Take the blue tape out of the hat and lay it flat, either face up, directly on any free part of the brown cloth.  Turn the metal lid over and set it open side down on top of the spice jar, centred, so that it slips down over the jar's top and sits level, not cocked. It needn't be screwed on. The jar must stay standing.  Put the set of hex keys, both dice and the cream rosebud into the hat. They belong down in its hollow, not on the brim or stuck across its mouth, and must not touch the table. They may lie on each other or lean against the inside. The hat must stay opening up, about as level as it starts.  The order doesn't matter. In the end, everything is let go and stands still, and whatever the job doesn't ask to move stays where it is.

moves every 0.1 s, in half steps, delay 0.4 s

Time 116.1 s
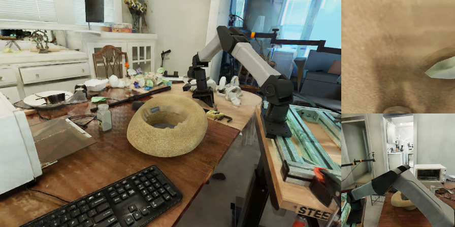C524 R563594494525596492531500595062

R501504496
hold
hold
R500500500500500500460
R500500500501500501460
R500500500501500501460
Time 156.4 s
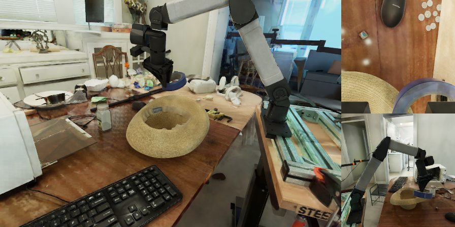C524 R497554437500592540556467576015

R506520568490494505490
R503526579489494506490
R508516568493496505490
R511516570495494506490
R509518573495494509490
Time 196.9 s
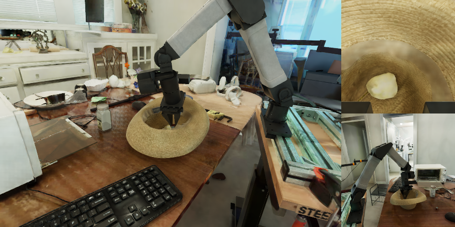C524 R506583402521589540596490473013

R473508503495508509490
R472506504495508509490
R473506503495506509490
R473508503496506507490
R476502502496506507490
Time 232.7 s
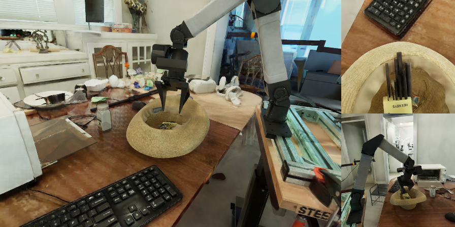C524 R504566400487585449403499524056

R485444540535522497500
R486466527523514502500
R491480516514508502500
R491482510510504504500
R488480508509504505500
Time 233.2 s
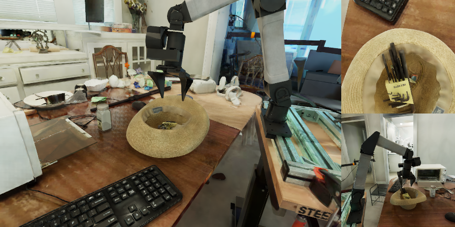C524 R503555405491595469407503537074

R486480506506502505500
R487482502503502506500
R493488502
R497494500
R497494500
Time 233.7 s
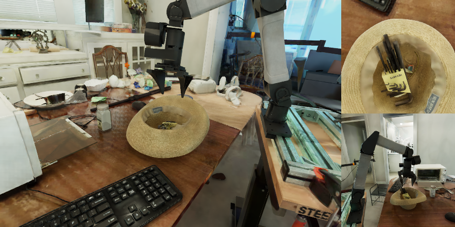C524 R503554407492597476409502541074

R497494500
R497496500
hold
hold
hold
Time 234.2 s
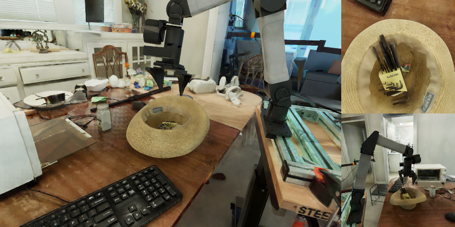C524 R502552407490597478409500542074

hold
hold
hold
hold
hold
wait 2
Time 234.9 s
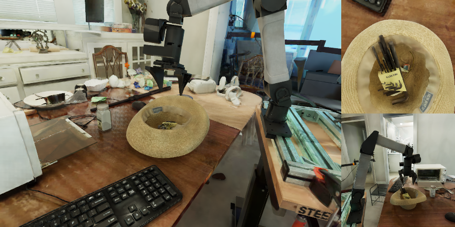C524 R502552407489597478409500542074

hold
hold
hold
hold
hold
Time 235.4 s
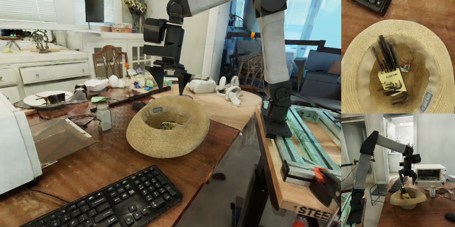C524 R502552407489597478409500542074

done
